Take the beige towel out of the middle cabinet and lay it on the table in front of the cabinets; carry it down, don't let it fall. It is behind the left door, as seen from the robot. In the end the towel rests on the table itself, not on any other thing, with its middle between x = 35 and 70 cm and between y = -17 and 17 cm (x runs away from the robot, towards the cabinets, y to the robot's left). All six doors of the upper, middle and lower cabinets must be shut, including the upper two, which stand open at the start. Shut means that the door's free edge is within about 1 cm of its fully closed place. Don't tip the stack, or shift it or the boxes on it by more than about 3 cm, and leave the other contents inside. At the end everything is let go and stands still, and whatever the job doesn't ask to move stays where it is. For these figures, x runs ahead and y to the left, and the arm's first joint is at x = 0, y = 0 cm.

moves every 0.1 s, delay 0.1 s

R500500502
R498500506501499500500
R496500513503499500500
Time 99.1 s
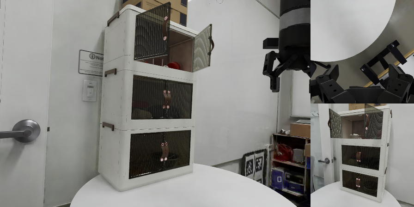C500 R588491367501600500600499490085

R493500522505498501500
R490499532507497501500
R487499542510496501500
R484499552512495501500
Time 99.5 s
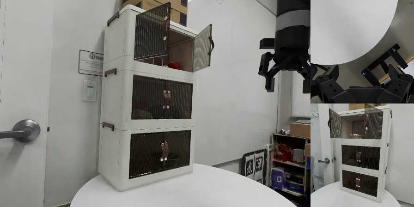C500 R587491371500600504600500492085

R480498560514494502500
R476498568516494502500
R473498574518493502500
R469498579519493502500
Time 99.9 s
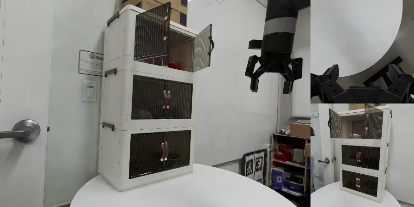C500 R582490385498599515600502496085

R465498583521492502500
R462497586522492503500
R459497587524491503500
R456497588525491503500
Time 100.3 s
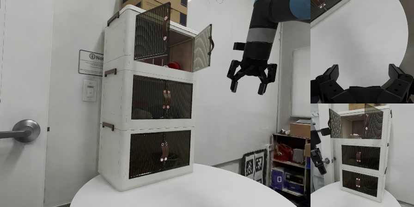C500 R574490405495595531600504503085

R453498587526491503500
R450499584526491504500
R448499581527491504500
R447500576527492504500
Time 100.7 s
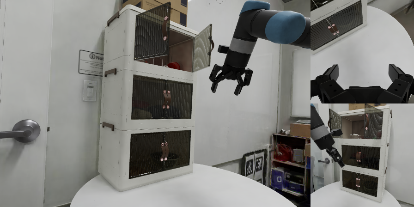C500 R563489427489586550599506512085

R446501571528492504500
R446502565528492504500
R447503559528492505500
R448505552528492505500
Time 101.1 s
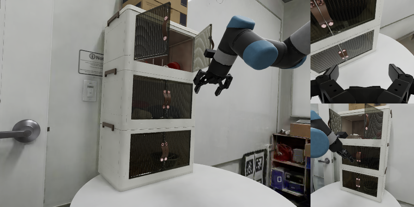C500 R551489445482571568598506520085

R449506544528493505500
R451508537527493505500
R454509529526494505500
R457511522525494506500
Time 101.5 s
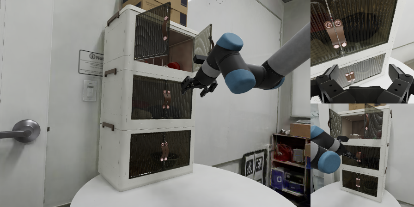C500 R538490456475553581596504527085

R460512515525495506500
R463514509524495506500
R467515504523496506500
R470515499521496505500
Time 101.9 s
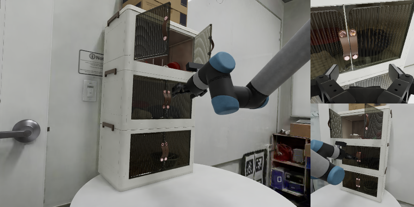C500 R528492461469533589595503532085

R474516495519497505500
R478516492518497505500
R481515490516497505500
R484515489514498504500
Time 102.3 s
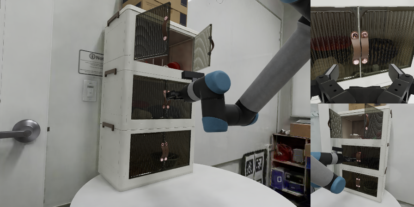C500 R522495461465516592594501535085

R487514489512498504500
R490512489510499503500
R492511491508499502500
R495508493506499501500
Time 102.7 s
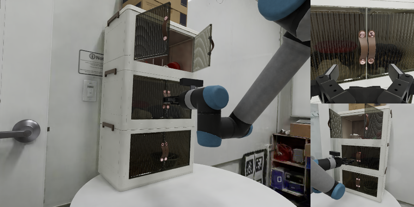C500 R519498458463504593593501537085

R497506495504499501500
R498505497
R498504498
R499503499
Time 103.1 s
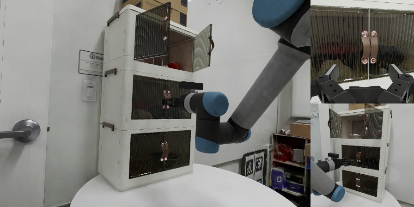C500 R518499457463500593593500537085

R499503499
R499503500
R499502500
hold
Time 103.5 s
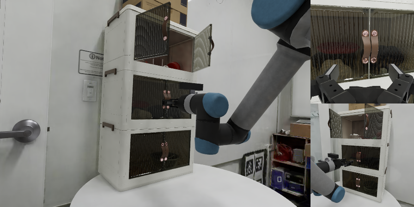C500 R518499457462499593593500538085

hold
hold
hold
R499498506499503500460
R497496511499507500460
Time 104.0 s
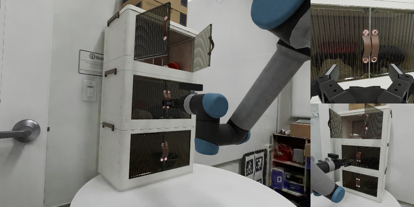C500 R517499457462500593593500538085

R496494516500509500460
R494493519500511500490
R494492521500512500460
R495493518500510500470
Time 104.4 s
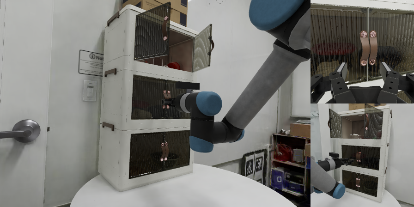C500 R516498460468500595595500532051

R495493518500510500483
R495494517500510500483
R495494517500510500494
R495494516500510500500
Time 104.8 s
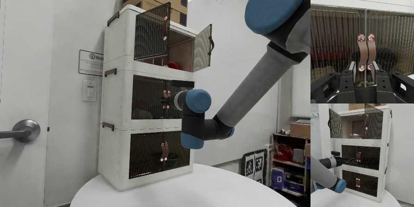C500 R515497465477500597597500523028

R495494515500509500500
R496495514500508500500
R496495513500507500500
R497496512500507500500
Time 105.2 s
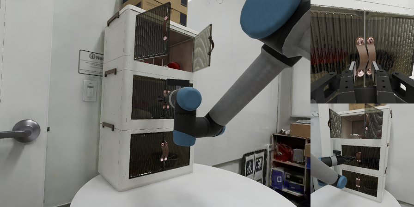C500 R514495468484500599599500516028

R498497510500506500500
R498498509500504500500
R499499508
R499500508
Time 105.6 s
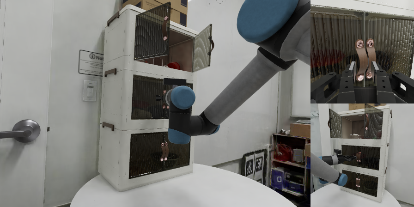C500 R513494471489500599599500511028

R499500507
R500500507
R500500507
R501500507
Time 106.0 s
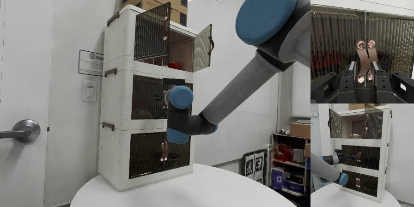C500 R512494472489500599599500511028

R501500507
R502500507
R502501506
R502501506
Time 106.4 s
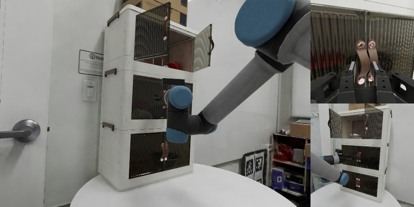C500 R512494474489500599599500511028

R502501506
R501500506
R501500506
R501500506
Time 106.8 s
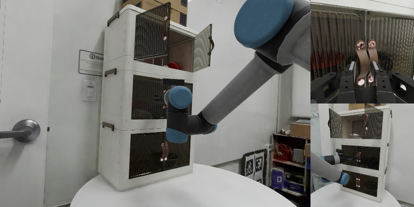C500 R512494475489500599599500511028

R502500506
R502501506
R502501505
R502501504
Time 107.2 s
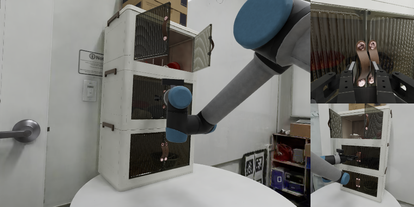C500 R512494476489500599599500511028

R503501504
R503500503
R503500503
R503500502
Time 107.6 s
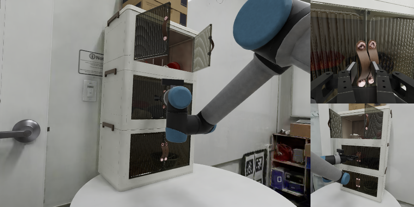C500 R512494476489500599599500511028

R502500502
R502500501
hold
hold
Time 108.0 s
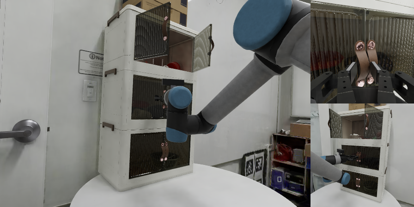C500 R512494476490500599599500510028

hold
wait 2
R500500500500500500472
R500500500500500500472
R500500500500500500472
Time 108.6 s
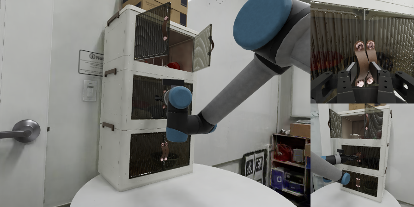C500 R512494477490500599599500510028

hold
R499500499500500500478
R499500498500500500481
R499500498500500500481
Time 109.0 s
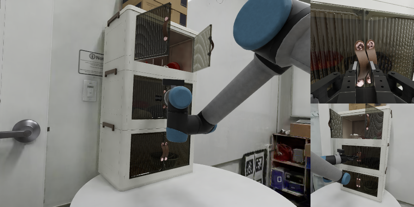C500 R513494477490500599599500510019

R499500498500500500481
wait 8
R500500497
R501500494500501500490
R504500489500502500490
R506500485500503500490
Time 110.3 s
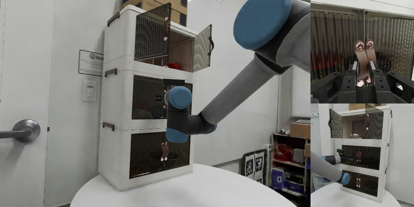C500 R513494476491500600600500509019

R505500486
R506500484500503500490
R506500482500504500490
R506500480499504500490
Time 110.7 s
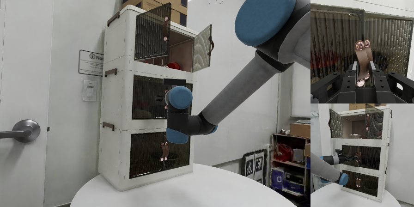C500 R515494472493500600600500507019

R507500478499505500490
R506500481499504500490
R505500480500504500490
R504500480500504500490
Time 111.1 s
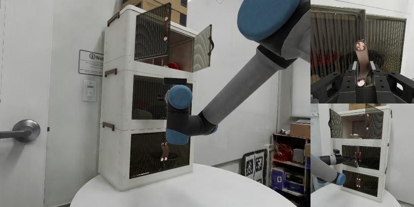C500 R516494468497500600600500503019

R504500478500504500490
R504500477500505500490
R503500480500504499490
R502500480500504499490
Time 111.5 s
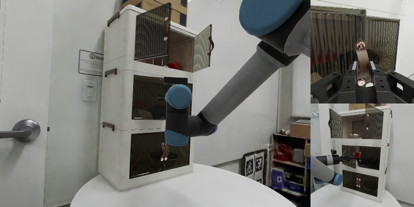C500 R518494463501500600600500499020

R502500479500504500490
R501500478500504500490
R501500476500505500490
R501500480500504500490
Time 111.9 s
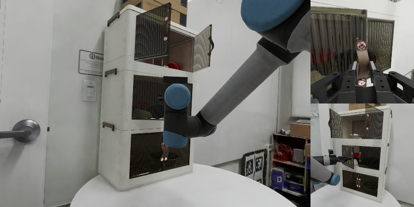C500 R518494458505500600600500495020

R500500479500504500490
R499500479500504500490
R498499478500504500490
R498499477500505500490
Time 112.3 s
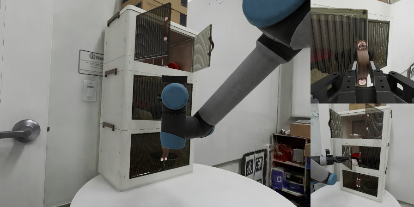C500 R518494452508500600600500492020

R498499480500504500490
R497499480500504500490
R496499479500504500490
R495499478500504500490
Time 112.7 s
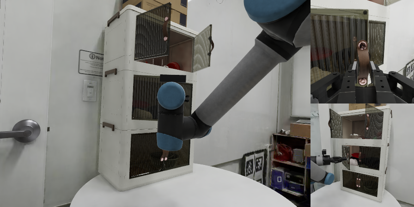C500 R518494447512500599599500488020

R494499477500505500490
R495499480500504500490
R494499481500504500490
R493499481500504500490
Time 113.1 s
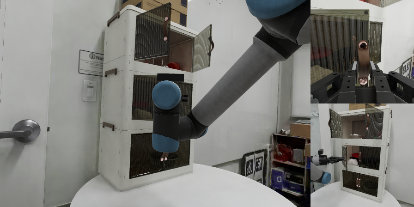C500 R517494442516500599599500484020

R492499480500505500490
R491499479500505500490
R492499482500504500490
R491499483500504500490
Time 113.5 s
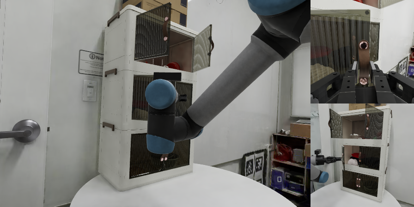C500 R515494437519500598598500481020

R490499483500504500490
R489499482500505500490
R488499481500505500490
R489499483500505500490
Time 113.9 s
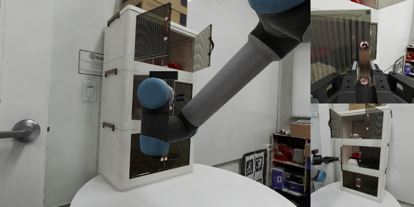C500 R513494432523500597597499477020

R487499484500504500490
R486499484500504500484
R484500483500504501491
R483500483500505501500
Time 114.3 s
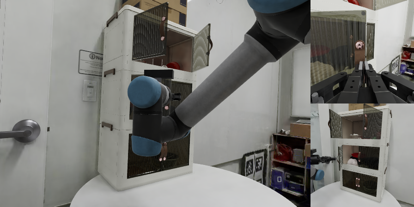C500 R511494428527500596596499473002

R500500500500500500500
R500500500500500500500
R503500503
R502499502
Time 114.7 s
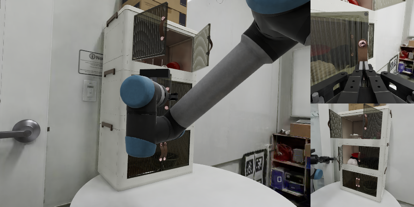C500 R509494426528501596596499472001

R501498502
R501498502
R501497502
R507497501499496501538
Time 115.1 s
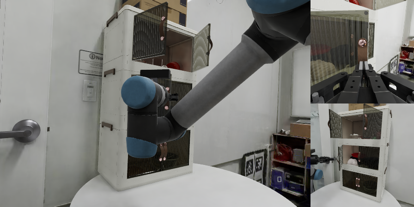C500 R509495426528501596596499472001

R512498500499492501538
R517498498498488502538
R517499497498487502538
R519500498497486502526
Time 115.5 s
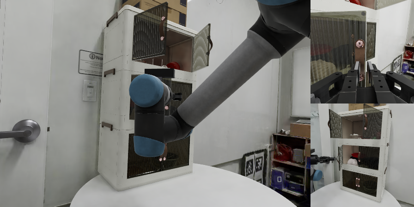C500 R511494426523502597597499477021

R520500500497486501511
R522501502496485501500
R523501502496484501500
R518501502497488500500
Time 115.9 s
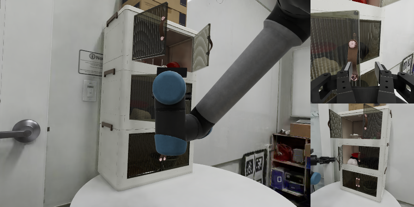C500 R516494426511504599599500489040

R517500505497487500500
R516500507497487500500
R517500510496486500500
R518500512496485500500
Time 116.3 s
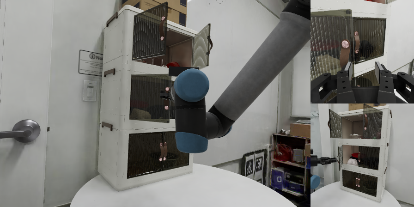C500 R520494427499507600600500501040

R515500510497488500500
R512500513497488500500
R510500515497488500500
R509500518497487499500
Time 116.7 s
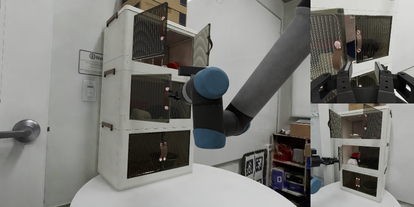C500 R524494430488510599599500512040

R508501520496485499500
R507501517497488499500
R503501518496487499500
R499501519496486499500
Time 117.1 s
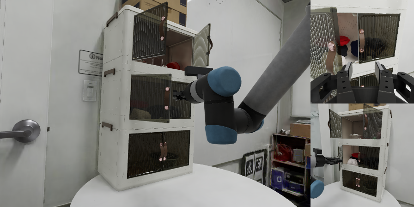C500 R526494435477513597597500523040

R496501520496484499500
R495501519496485499500
R492502518497485499500
R489502517497485499500
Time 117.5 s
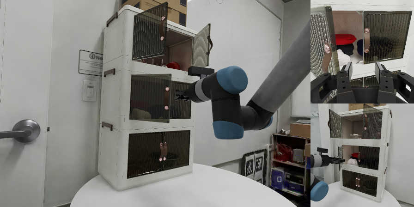C500 R525494439466516593594500535040

R485501517497485498500
R487500513498489499500
R486500505498491499500
R486500497499493499500
